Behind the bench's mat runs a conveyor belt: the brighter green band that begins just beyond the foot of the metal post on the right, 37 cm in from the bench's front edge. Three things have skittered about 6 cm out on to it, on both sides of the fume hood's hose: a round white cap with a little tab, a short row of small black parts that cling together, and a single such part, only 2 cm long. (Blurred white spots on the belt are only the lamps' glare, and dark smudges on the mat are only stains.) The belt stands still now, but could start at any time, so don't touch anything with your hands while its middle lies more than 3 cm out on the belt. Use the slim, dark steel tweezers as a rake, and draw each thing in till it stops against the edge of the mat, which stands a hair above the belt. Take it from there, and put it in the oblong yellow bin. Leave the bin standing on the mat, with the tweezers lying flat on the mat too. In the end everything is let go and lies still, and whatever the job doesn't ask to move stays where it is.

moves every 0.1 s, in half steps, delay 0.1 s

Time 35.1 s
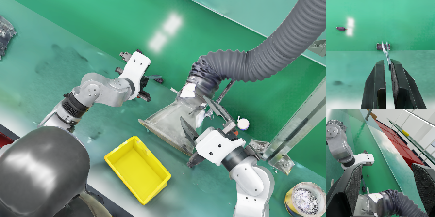C564 R514654328443501582569448549056e528664247 L490715381540567562583501445005e435697336

L498508497
L498508497
L498508497
L498506497
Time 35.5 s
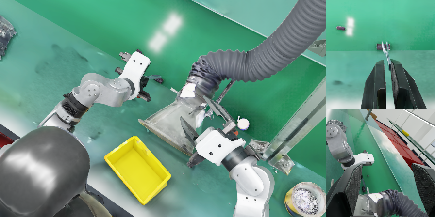C564 R514654328443501582569448549056e528664247 L490715381540567562584501445005e435698335

L498506497
L499504498
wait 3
L500502503e498500501
L498500514e498496504
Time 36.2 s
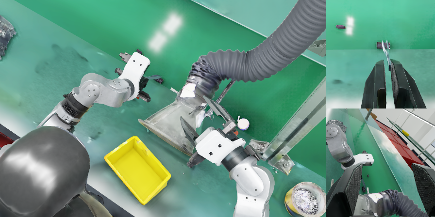C564 R514654328443501582569448549056e528664247 L489716381540568562583501445005e435698335

L494500529502498499496e500492507
L491494546504496499496e501486512
L483488563508492497496e500480514
L479484574508492497496e503474518
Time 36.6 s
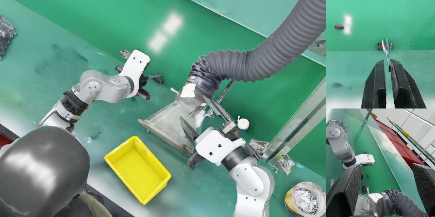C564 R514654328443501582569448549056e528664247 L489717384541569560583499444005e435696336

L475480579508492497496e504472519
L470478580508494497496e504468519
L467476577507496500496e504466519
L463476573507496500496e503466518
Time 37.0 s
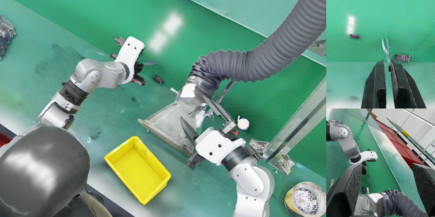C564 R514654328443501582569448549056e528664247 L485717395540569561584499445005e435692339

L462476564506498501496e503466518
L463478555503500500496e500468514
L466476546e502470513
L470478538503500500496e501474512
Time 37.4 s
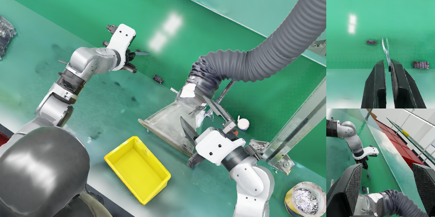C564 R514654328443501582569448549056e528664247 L479717403540571559584499445005e436687342

L478476531e501478509
L486476525506500501496e502482506
L494478519507500500496e501488504
L494478516507500500496
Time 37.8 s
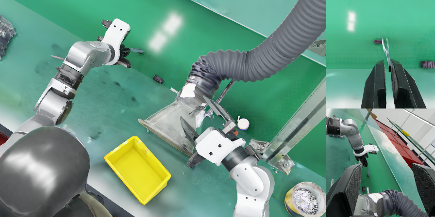C564 R514654328443501582569448549056e528664247 L476716405540572556583498444005e436684343

L496478515509500499496
L498478514509500499496
L502478513509500499496
L502480510509500499496
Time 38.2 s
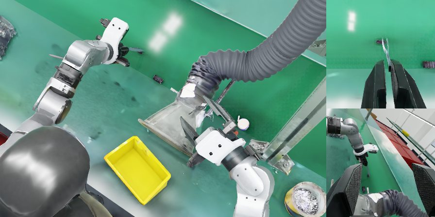C564 R514654328443501582569448549056e528664247 L475716406540572557583498445005e436684343

L501484509507500500496
L501490504
hold
hold
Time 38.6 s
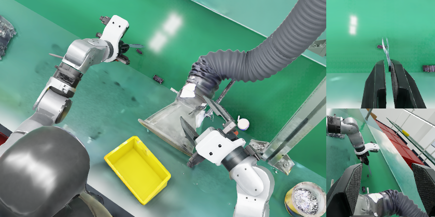C564 R514654328443501582569448549056e528664247 L475714407540570559583499444005e436683343

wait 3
L498512504497500502496
L496522508
L494528509493500505496
L488524496
L485518482
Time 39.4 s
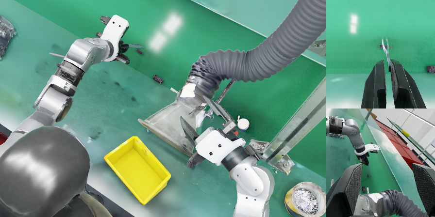C564 R514654328443501582569448549056e528664247 L474716409539571558583500445005e436683344

L484512474
L484508470
L485508469
L485508469494500499496
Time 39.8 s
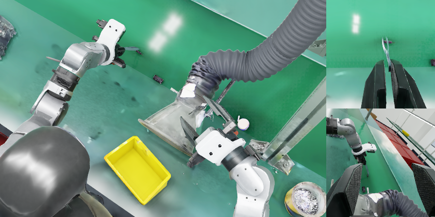C564 R514654328443501582569448549056e528664247 L471717406538571559583502444005e433687342

L486506470
L487506475
L488506476
L491508480
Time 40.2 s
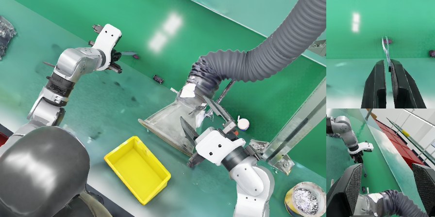C564 R514654328443501582569448549056e528664247 L469717402538571559583502444005e430691341

L492508481
L493508483
L495508482
L495508482
